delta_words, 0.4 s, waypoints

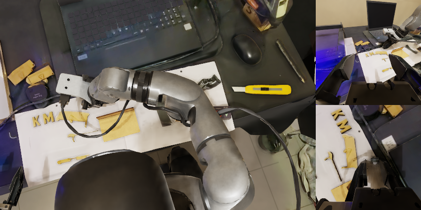R -190 717 184, -48 87 9, 18 0 98, 28. L -328 588 -5, 11 28 95, 99 -4 -10, 80. Camera 736, 0 97 22, 100 0 0

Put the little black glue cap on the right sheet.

R left 3 down 6 near 10 ccw 1 close 1 L right 0 tipaway 0
